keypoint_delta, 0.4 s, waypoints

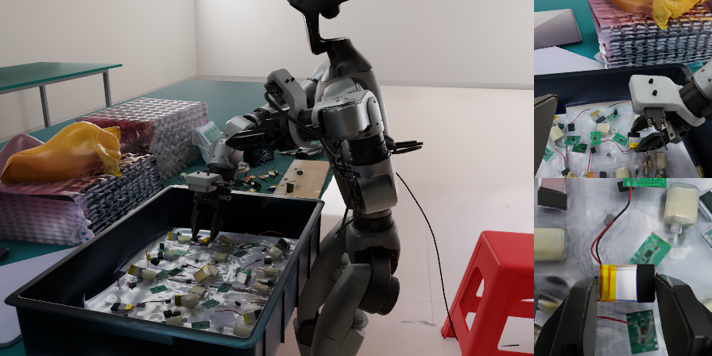R -121 400 855, -21 78 -59, -94 1 35, 29. L -34 189 781, -85 25 46, 47 -2 88, 82. Camera 457, 0 32 95, 100 0 0

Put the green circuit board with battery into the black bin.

R500500500512500495488500504
